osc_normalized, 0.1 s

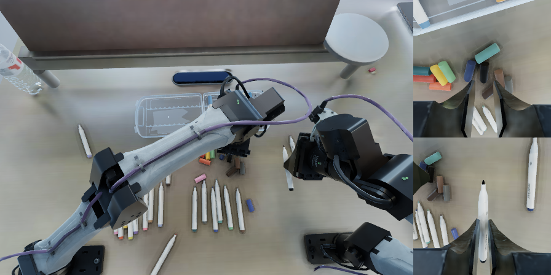R 206 -221 97, 49 22 -84, 0 -97 -25, 11. L 260 -82 40, 19 -8 -98, -24 -97 3, 24. Camera 80 4 646, 35 -3 -94, -5 -100 1

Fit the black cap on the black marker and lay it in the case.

[0.000, 0.000, 0.000, 0.000, 0.000, 0.000, 1.00, 0.000, 0.000, 0.000, 0.000, 0.000, 0.000, 0.46]
